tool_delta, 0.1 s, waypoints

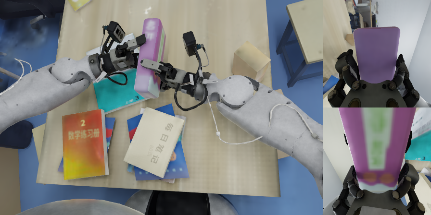R -183 639 279, -93 -1 37, 0 100 1, 121. L -170 637 345, 97 0 25, 0 -100 0, 108. Camera 869, -21 94 25, 98 22 0

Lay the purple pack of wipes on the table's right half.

R495500507500498500450 L499500501500499501461
